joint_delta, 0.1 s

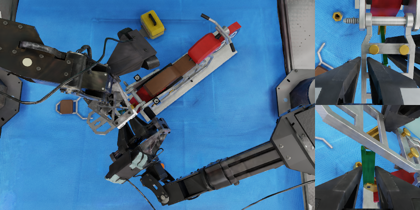R joints 28 42 -5 -81 79 99, -60 65 114, 83 52 -23, 56 -70 44, 14. L joints -7 2 14 4 69 -48, -27 88 167, 6 -11 -99, -76 -65 2, 6. Camera -141 5 675, 19 -3 -98, 1 -100 4

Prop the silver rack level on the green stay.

R498497504502496503486 L474475540542458462494
